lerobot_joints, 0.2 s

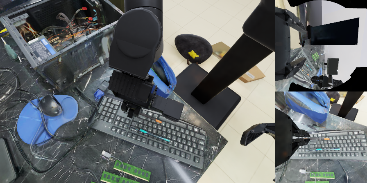R joints 75 -156 -51 -83 -32 21 62, 497 -137 64, -12 -6 -99, 89 43 -13, 7. L joints 46 14 5 -148 14 24 0, 370 217 139, 95 -15 -28, -15 -99 3, 108. Camera 606 -18 565, -31 -32 -90, -75 66 2
{"right_j1.pos": 74.7, "right_j2.pos": -156.3, "right_j3.pos": -50.7, "right_j4.pos": -82.8, "right_j5.pos": -31.8, "right_j6.pos": 21.1, "right_j7.pos": 62.2, "right_grip.pos": 7, "left_j1.pos": 46.0, "left_j2.pos": 13.6, "left_j3.pos": 4.9, "left_j4.pos": -147.7, "left_j5.pos": 13.6, "left_j6.pos": 23.7, "left_j7.pos": -0.1, "left_grip.pos": 100}

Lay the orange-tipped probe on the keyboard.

{"right_j1.pos": 78.2, "right_j2.pos": -159.4, "right_j3.pos": -51.2, "right_j4.pos": -78.1, "right_j5.pos": -31.8, "right_j6.pos": 20.5, "right_j7.pos": 61.9, "right_grip.pos": 0, "left_j1.pos": 46.0, "left_j2.pos": 13.6, "left_j3.pos": 4.9, "left_j4.pos": -147.7, "left_j5.pos": 13.6, "left_j6.pos": 23.7, "left_j7.pos": -0.1, "left_grip.pos": 100}
